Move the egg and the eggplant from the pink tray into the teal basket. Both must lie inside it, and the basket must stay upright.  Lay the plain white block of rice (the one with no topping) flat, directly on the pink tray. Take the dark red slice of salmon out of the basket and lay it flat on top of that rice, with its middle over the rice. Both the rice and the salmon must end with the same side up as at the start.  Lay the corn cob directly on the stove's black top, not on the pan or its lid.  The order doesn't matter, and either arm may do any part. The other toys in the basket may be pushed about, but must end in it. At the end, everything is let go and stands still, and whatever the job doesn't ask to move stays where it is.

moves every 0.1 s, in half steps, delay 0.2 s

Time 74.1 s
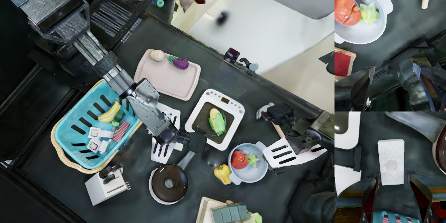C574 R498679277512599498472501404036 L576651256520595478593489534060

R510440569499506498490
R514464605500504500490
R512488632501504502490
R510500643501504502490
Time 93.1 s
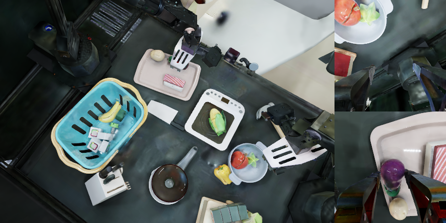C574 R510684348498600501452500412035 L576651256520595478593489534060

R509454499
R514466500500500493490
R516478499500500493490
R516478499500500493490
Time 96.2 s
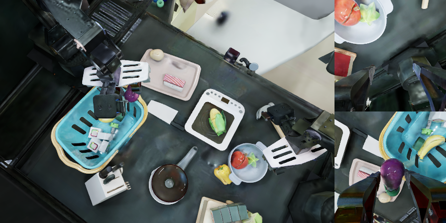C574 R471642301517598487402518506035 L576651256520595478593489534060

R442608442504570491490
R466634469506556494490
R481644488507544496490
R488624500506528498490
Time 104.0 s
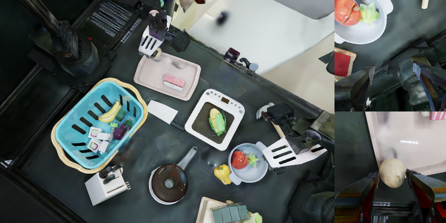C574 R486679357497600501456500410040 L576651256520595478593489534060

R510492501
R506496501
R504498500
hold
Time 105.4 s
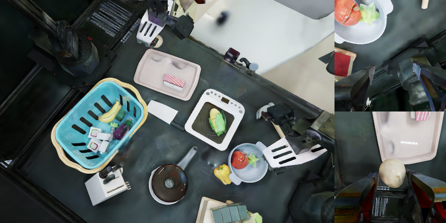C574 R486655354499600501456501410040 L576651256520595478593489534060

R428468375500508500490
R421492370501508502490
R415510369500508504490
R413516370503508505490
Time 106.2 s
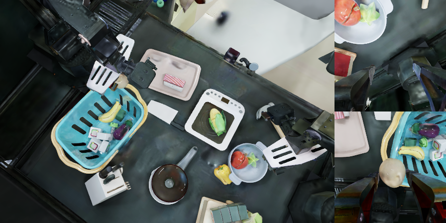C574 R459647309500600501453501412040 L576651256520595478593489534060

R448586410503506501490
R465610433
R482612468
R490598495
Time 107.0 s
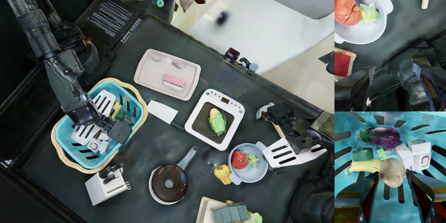C574 R448670288501600500451500413040 L576651256520595478593489534060

R497536514506502501490
R495522515
R495516515506502501490
R495514515
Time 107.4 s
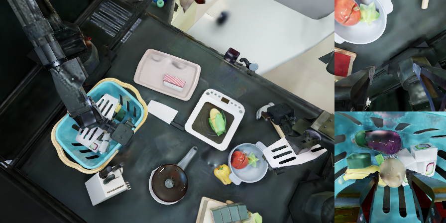C574 R449676288501600499451500413040 L576651256520595478593489534060

R495512515506502501514
R495512515506502501514
R496510509504502502510
R497508507
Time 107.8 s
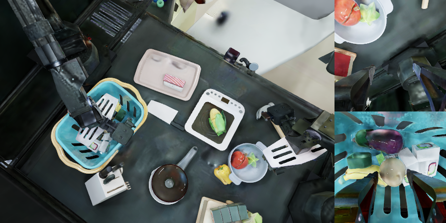C574 R448677289501600500450501413047 L576651256520595478593489534060

R497506507
R498504504
R498504504
R498504504
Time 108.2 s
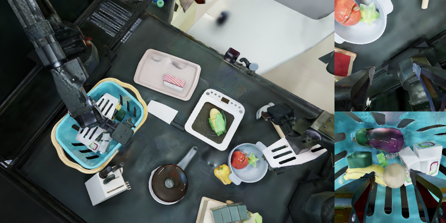C574 R448677289500600501450501413052 L576651256520595478593489534060

R499504506
R498504504
R498504504
R498504504
R499504506
R498504504
R498492504
R499476506
R499454503
R503430493
R505416490
R505408490
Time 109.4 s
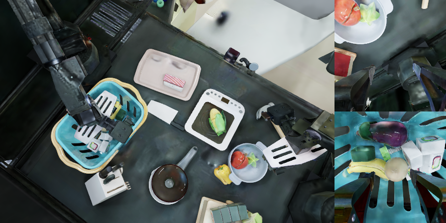C574 R447674291499600504450503413052 L576651256520595478593489534060

R505402490
R505398490
R504418491
R504440491
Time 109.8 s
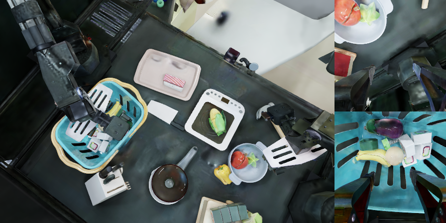C574 R447660291499600504450503413052 L576651256520595478593489534060

R504462491
R504476491
R504484491
R504484491495502496500
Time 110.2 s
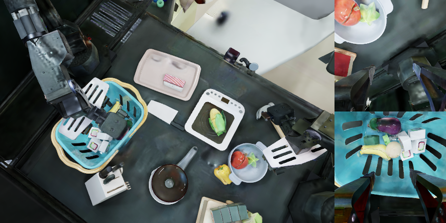C574 R447653291499600504450503413052 L576651256520595478593489534060

R505484490495500496500
R505484490495500496500
R503488493
R502492496
R501496497
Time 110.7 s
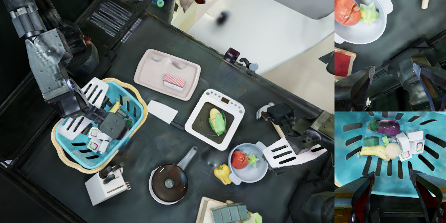C574 R448651290500600503450503414052 L576651256520595478593489534060

hold
hold
hold
hold
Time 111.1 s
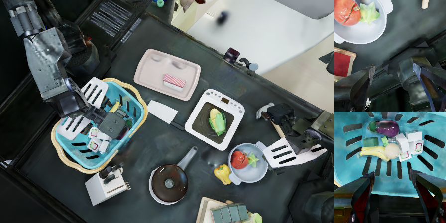C574 R448651290501600502450502413052 L576651256520595478593489534060

hold
hold
hold
hold
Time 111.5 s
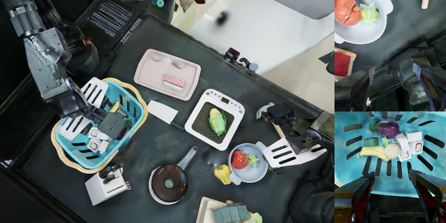C574 R448651290501600502450502413052 L576651256520595478593489534060

hold
hold
hold
hold
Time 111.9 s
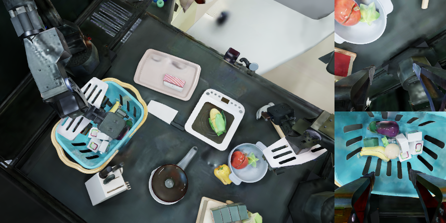C574 R448651290501600502450502413052 L576651256520595478593489534060

hold
hold
hold
hold
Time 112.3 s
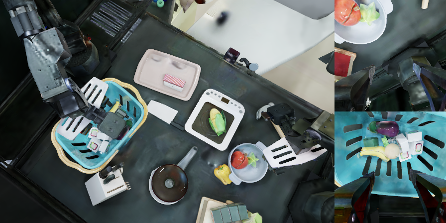C574 R448651290501600502450502413052 L576651256520595478593489534060

done
